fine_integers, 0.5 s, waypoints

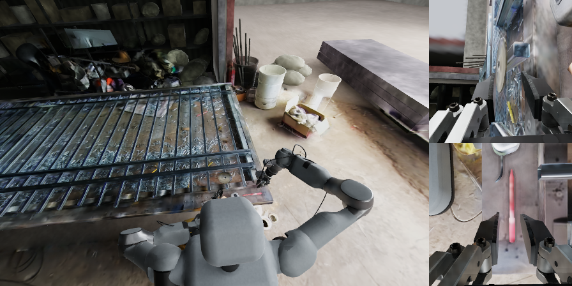R 444 -268 136, 0 34 -94, 100 0 0, 24. L 466 -31 84, 86 -50 -14, -21 -8 -97, 27. Camera -120 38 1153, 70 -4 -71, -9 -100 -3
44448,-26798,13557,-20270,-20331,-3609,2431,46596,-3131,8372,-11612,16646,-15972,2663

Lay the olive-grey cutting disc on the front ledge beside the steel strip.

44381,-26925,13516,-20304,-20312,-3567,2464,48627,-2631,8061,-9647,16667,-15274,2170
